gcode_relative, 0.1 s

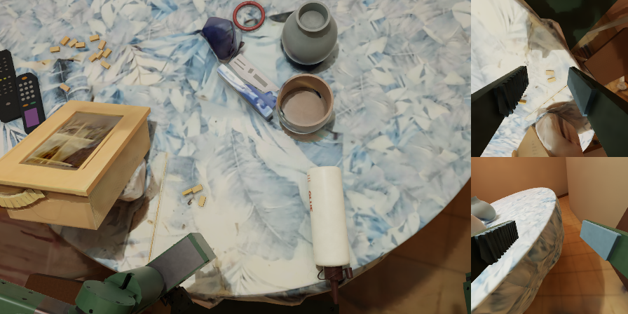R 388 -411 68, 93 -3 -37, -14 -95 -29, 86. L 292 110 92, -1 0 -100, -65 76 1, 51. Camera 370 -39 731, 18 11 -98, 9 -99 -9

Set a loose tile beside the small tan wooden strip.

T2 G91 G1 X0.0 Y0.3 Z-1.8 A0.0 B0.0 C0.0 S49.9
